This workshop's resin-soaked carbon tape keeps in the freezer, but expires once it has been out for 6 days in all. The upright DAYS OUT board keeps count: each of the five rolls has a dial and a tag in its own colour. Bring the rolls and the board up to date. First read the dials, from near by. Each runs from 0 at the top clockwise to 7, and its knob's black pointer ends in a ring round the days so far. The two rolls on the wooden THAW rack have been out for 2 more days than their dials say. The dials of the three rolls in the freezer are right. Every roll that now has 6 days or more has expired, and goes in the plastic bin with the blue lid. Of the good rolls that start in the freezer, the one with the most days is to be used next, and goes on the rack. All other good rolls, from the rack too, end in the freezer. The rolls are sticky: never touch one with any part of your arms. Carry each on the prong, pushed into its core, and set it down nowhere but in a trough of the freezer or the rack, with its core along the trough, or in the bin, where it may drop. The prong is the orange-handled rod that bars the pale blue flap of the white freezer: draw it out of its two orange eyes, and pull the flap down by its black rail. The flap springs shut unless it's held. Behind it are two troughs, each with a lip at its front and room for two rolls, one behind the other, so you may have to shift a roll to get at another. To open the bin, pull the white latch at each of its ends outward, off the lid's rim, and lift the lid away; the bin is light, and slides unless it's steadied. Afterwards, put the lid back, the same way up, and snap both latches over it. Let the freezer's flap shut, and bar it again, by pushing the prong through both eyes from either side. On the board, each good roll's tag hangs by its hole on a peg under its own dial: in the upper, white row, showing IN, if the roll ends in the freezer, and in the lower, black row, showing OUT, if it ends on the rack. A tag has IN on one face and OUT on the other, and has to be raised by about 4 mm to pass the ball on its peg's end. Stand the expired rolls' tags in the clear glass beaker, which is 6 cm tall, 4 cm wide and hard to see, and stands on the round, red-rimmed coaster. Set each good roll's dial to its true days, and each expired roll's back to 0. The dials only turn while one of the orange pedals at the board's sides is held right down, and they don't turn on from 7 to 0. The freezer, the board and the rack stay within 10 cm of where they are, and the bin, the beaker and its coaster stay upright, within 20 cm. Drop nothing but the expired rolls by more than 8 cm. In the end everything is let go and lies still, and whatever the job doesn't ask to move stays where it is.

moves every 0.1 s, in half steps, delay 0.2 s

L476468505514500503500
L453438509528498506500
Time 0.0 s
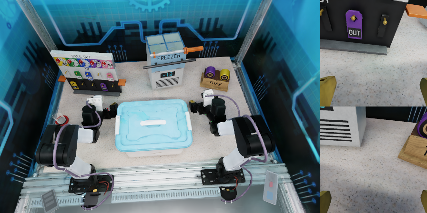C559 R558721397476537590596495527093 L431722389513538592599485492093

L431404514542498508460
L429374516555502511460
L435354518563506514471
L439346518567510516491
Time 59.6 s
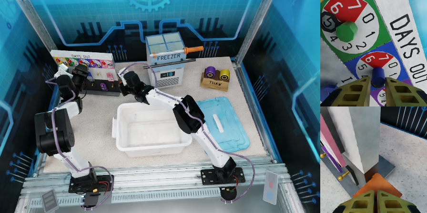C559 R450716419442547567576500565000 L409680420511499599528404496014

R504510498 L488500501496494464490
R504510498 L490500501497494482490
R504510498 L488500501498494492523
R504510498 L488500501498494496523
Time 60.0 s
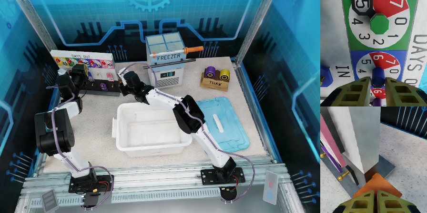C559 R450716419442547567576500565000 L409680420511499599498400499014

R504510498 L488500501498494498518
R504510498 L492502502
R504510498 L496504500
R504510498
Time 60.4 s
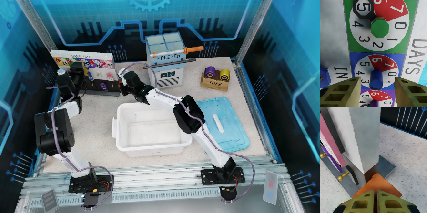C559 R450716419442547567576500565000 L408679420509499600496400499035

R504510498 L500502500503500546500
R504510498 L500500500507498593500
R504510498 L500500500510498631500
R504510498 L500500500511498651500
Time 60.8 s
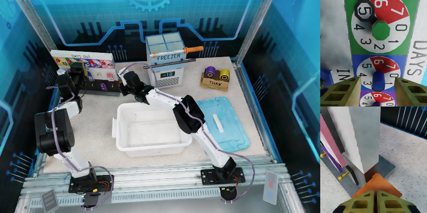C559 R450716419442547567576500565000 L408680420508500600509400499035

R504510498 L500498498513500661500
R504510498 L500498498514500667500
R504510498 L502496498514500669500
R504510498 L504496498514500671500
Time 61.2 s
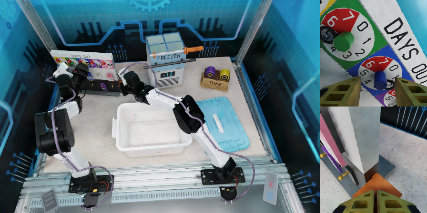C559 R450716419442547567576500565000 L407681421508501600572431494035

R504510498 L504496498511500625500
R504510498 L502496498507500579500
R504510498 L502496498504500542471
R504510498 L502496498503500524471
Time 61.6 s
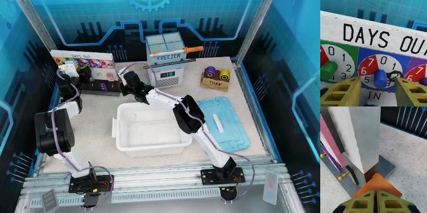C559 R450716419442547567576500565000 L407681421508501600599488492035

R504510498 L502496498503502514486
R504510498 L498496498501500510494
R504510498 L498496498502500506494
R504510498 L500496498502500502494
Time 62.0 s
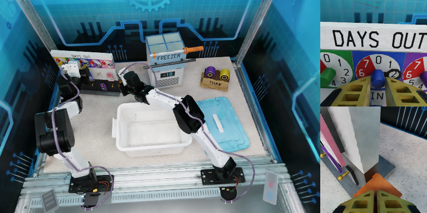C559 R450716419442547567576500565000 L408681421509501600600498491014

R504510498 L500496498498500462490
R504510498 L500496498494500424490
R504510498 L500496498492502391490
R504510498 L500496498491502373490
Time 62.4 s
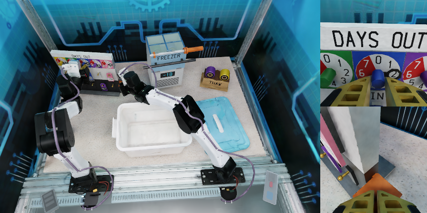C559 R450716419442547567576500565000 L408681421509501600599489491014

R504510498 L500496500490502363490
R504510498 L498496500490500359490
R504510498 L498498498490500357490
R504510498 L498498500490500357490
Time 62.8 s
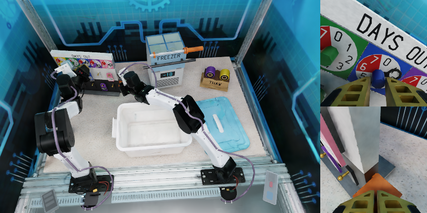C559 R450716419442547567576500565000 L408681421509501600576435493014

R502510498 L498498500488500357490
R504510498 L496498500488500357490
R504510498 L496500500492500395490
R502510498 L496500500494500432490
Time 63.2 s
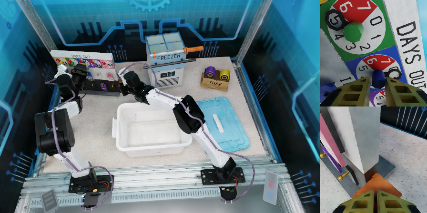C559 R450716419442547567576500565000 L408680421509500600520402498014

R504510498 L496500500496498462490
R504510498 L496500500497498478490
R502510498 L496500500499498486529
R504510498 L496502500499498490529
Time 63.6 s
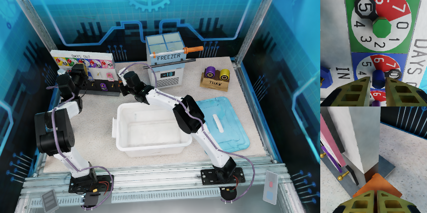C559 R450716419442547567576500565000 L408680421509499600495400500014

R504510498 L496500500500498494521
R504510498
R502510498
R504510498
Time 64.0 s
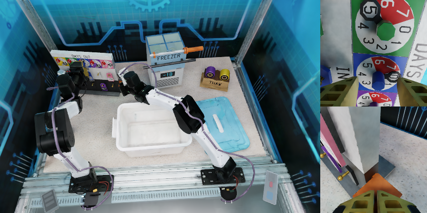C559 R450716419442547567576500565000 L408680421508499600491400500041

R502510498 L503502480
R502510498 L504504460
R504510498 L474504464500502504500
R502510498 L445494473504502506500
R504510498 L423482487505504510500
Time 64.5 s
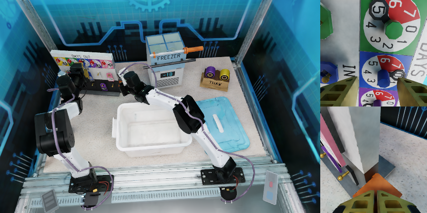C559 R450716419442547567576500565000 L407682418507502600490401502041

R504510498 L428482496505508512500
R504510498 L466486504505512512500
R504510498 L475502509501514512500
R504510498 L477510509499516510500
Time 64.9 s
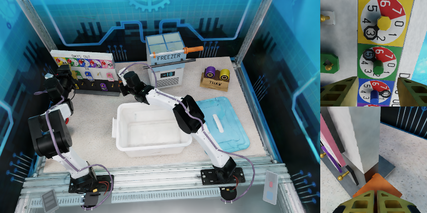C559 R450716419442547567576500565000 L391679416501499600492400499041

R504510498 L467506508499514512500
R504510498 L476502503499510510500
R504510498 L488504503499512510500
R504510498 L496508506498512508500
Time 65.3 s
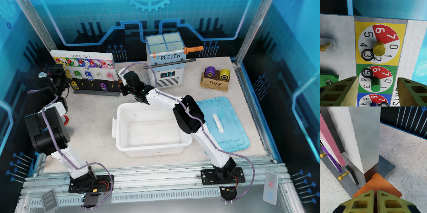C559 R450716419442547567576500565000 L384679417503498600494400499041

R504510498 L490510505498512508500
R504510498 L488512503498510508500
R504510498 L490512503498510508500
R504510498 L492512504498510506500
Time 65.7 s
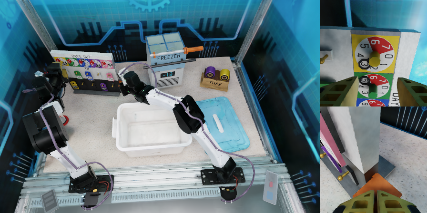C559 R450716419442547567576500565000 L381679417504498600495400498041

R504510498 L492510504498510506500
R504510498 L492510504498508506500
R504510498 L498510504498508506500
R504510498 L504512504498508506500
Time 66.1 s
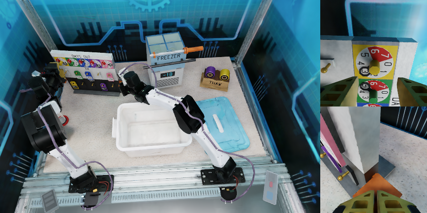C559 R450716419442547567576500565000 L379679417504498600496400498041

R504510498 L508512502498508506500
R504510498 L508512502498508506500
R504510498 L508512502498508506500
R502510498 L508512502498508506500
R504510498 L506510502498508504500
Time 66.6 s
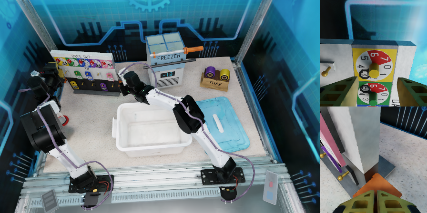C559 R450716419442547567576500565000 L378679418505498600497400498041

R504510498 L504506502498506502500
R502510498
R504510498
R504510498
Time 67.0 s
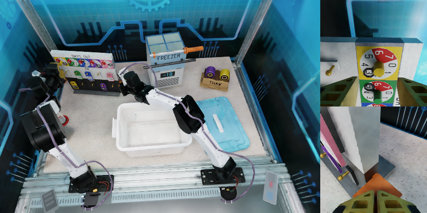C559 R450716419442547567576500565000 L379680418508499600499400499041

R502510498
R504510498
R504510498 L499500510
R504510498 L499498520
R504510498 L500498526
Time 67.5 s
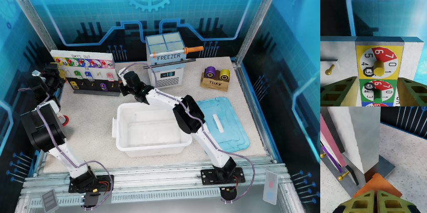C559 R450716419442547567576500565000 L379680418509499600499400500041

R504510498 L504500530
R504510498 L505502522
R504510498 L507502514
R504510498 L510502509
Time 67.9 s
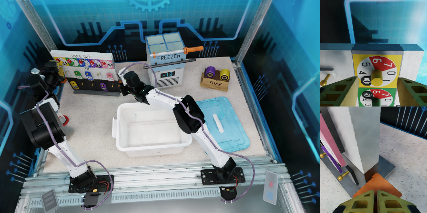C559 R450716419442547567576500565000 L378680422509499600499400499041

R504510498 L508500506
R502510498 L506500506
R504510498 L506500506
R504510498 L504500504502496500466
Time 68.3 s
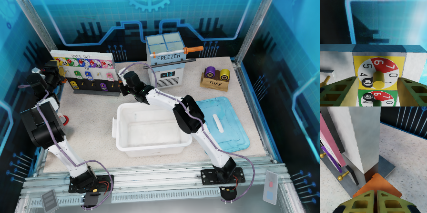C559 R450716419442547567576500565000 L378680422510500600499400500041

R502510498 L500500502502496500465
R504510498 L496500500502496500483
R504510498 L496500500500498500494
R504510498 L496500500500498500494
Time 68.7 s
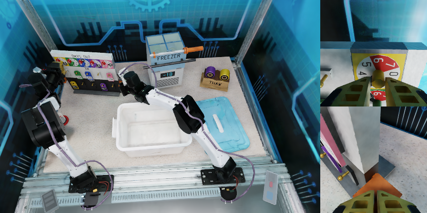C559 R450716419442547567576500565000 L379680423510499600499400499014

R504510498 L496500500500498500494
R504510498 L496500500505496546490
R504510498 L496500500509496591490
R502510498 L496500500513496629490
R504510498 L496500500513496649490
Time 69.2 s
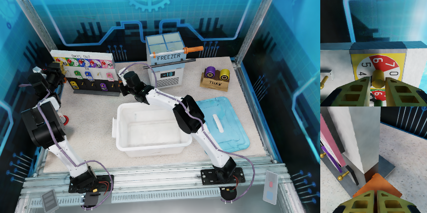C559 R450716419442547567576500565000 L379680422510499600513401498014

R504510498 L496500500515496659490
R504510498 L496500500515496663490
R504510498 L498500500514496665490
R504510498 L498500500514496667490
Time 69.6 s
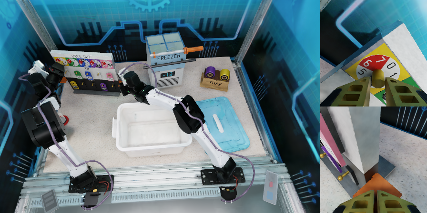C559 R450716419442547567576500565000 L379680423510500599575434492014

R504510498 L498500500511496621490
R504510498 L498500500508498577490
R504510498 L498498500504498538490
R504510498 L498498500503498520490
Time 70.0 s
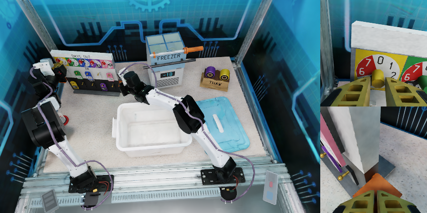C559 R450716419442547567576500565000 L379681423510501600599493490014

R504510498 L498498500501498510529
R504510498 L498498500502498506529
R504510498 L500500498500500504521
R502510498 L504500498
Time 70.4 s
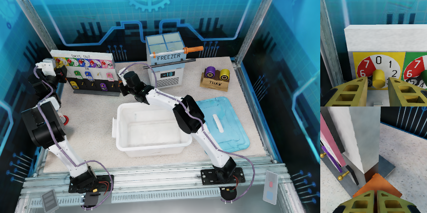C559 R450716419442547567576500565000 L378681423507501600600501493041

R504510498 L506500498
R504510498 L506500498
R504510498 L503500480
R504510498 L500502460
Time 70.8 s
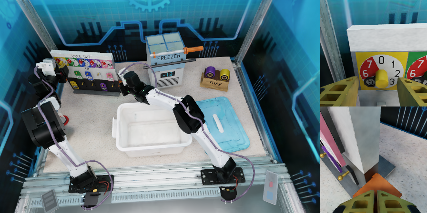C559 R450716419442547567576500565000 L378681423507501600600503493041

R504510498 L512506437502504496500
R504510498 L527500417506504498500
R504510498 L547480415516504501500
R504510498 L563470424524504501500
R504510498 L568470434526506502500
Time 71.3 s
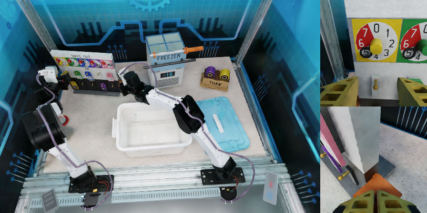C559 R450716419442547567576500565000 L380689414506505600600499494041

R502510498 L570476438526504500500
R504510498 L572474440526504500500
R504510498 L566470440528500500500
R502510498 L543462454526498500500
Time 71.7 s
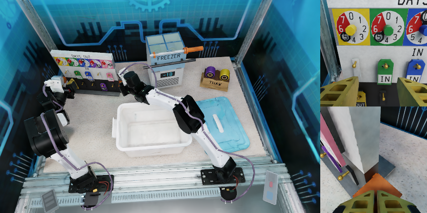C559 R450716419442547567576500565000 L391692404510500600600499490041

R504510498 L532462460524496499500
R504510498 L528464464522496499500
R502510498 L528470462518496499500
R504510498 L526472465518498499500
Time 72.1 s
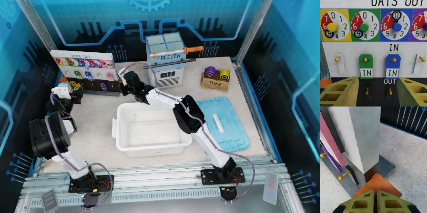C559 R450716419442547567576500565000 L398692399510493599600499490041

R504510498 L520470469516496499500
R504510498 L518472473514496499500
R504510498 L515476475512498497500
R504510498 L513476475512498497500
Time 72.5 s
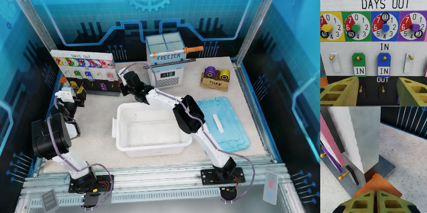C559 R450716419442547567576500565000 L402693396510490599600500490041

R504510498 L513478475512498497500
R502510498 L513480475512498497500
R504510498 L511478481510498497500
R504510498 L505480484508498496500
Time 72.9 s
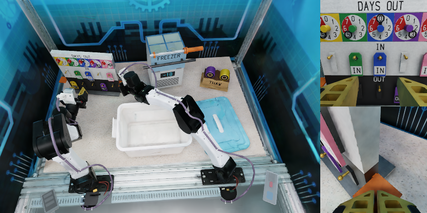C559 R450716419442547567576500565000 L404692394510487599600500490041

R504510498 L503482486506498496500
R504510498 L501482486506498496500
R504510498 L501484486506498496500
R504510498 L501484486506498496500
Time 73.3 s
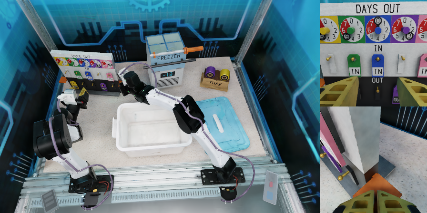C559 R450716419442547567576500565000 L404692393509486599600500491041

R504510498 L501484490506498498500
R502510498 L500486494
R504510498 L500492496
R504510498
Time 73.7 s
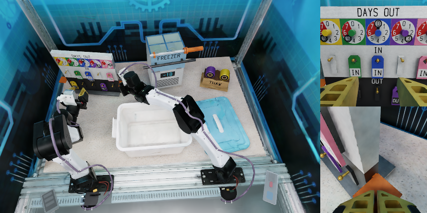C559 R450716419442547567576500565000 L405690392508483598600500491041

R504510498
R504510498
R504510498
R504498498 L483522517490500501500
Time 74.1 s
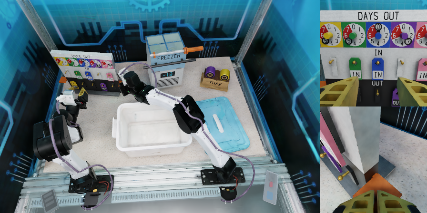C559 R450716419442547567576500565000 L405690392508483598600500492041

R502488498 L466542532480500501500
R502480498 L453556543472502502500
R502468498 L443576555464502502500
R502458498 L443594557458504502500
R500450498 L451600555456506501500
R498440492 L451602553454508501500
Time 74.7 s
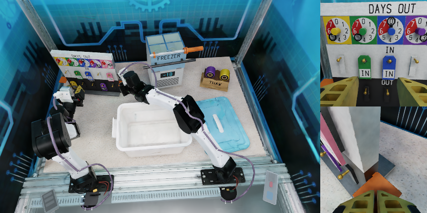C559 R450716419443549566576500565000 L397694398505491599600500495041

R499430486 L451602551454508501500
R497422480506500504500 L451602547456508501500
R500408466510498503540 L451606545454508499500
R503392454514494501540 L451608543454510499500
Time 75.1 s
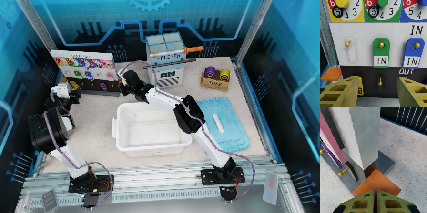C559 R451716419444552565576499565000 L388703406505507600600501495041

R502386458518494501537 L460596534460510498500
R488346471533488510514 L468592530462510498500
R468290496545490527507 L485574517470510496500
R459262514548494537500 L493558510478510497500
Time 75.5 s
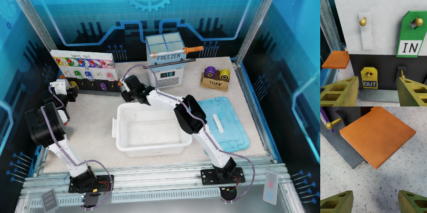C559 R458730410454568556573493568051 L381712413504523597600501495041

R455254521548496543500 L498544500484508495500
R455264521543498545500 L500538500488508495500
R455270519543500545500 L498532502490508495500
R455270519541500544500 L498530502492508498500
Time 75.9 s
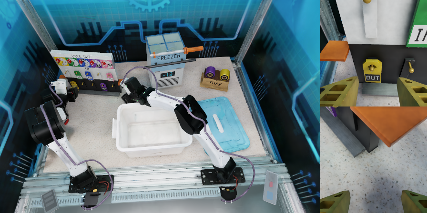C559 R459728409454568556570489571052 L380715414505528596600500495041

R457278520541500544500 L498526500494506498500
R461300522538500542500 L500516498496504498500
R471338524532500536500 L502506500
R485368517533496524500 L491512516494502500500
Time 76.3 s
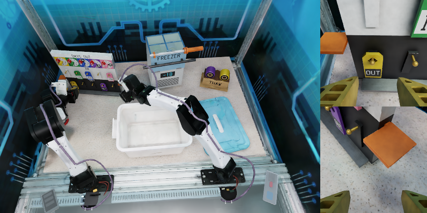C559 R455714409448560561570489570052 L380719413508532595600499492041

R496400508531488510500 L488518531494502502500
R504420498534484498500 L490524539492500500500
R509432490535480492500 L499524524494500500500
R513440487535478486500 L503516510
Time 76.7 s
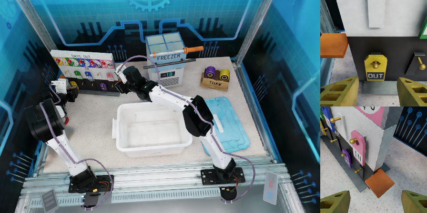C559 R454695411442546567569484571052 L378720418509533594600499491041

R513438485537474484500 L504510502
R513432483541470482500 L504504502
R513428481543468480500 L504502502
R511424479545464481500 L502502502
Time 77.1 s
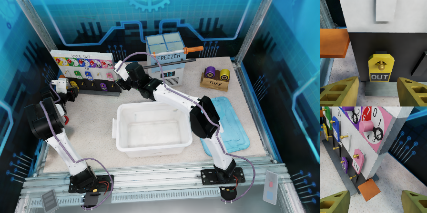C559 R456684408439540568559465573052 L377722418509535593600498491041

R511426479545464481500
R513432481545464479500 L502502502
R517444481545466481500
R517456479543464480500
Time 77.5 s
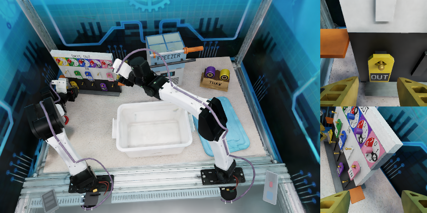C559 R458669404432531566543444571052 L378722418509535593600498491041

R515474475545464483500
R513482475547462487500
R514498471547462491500
R514504471549462493500
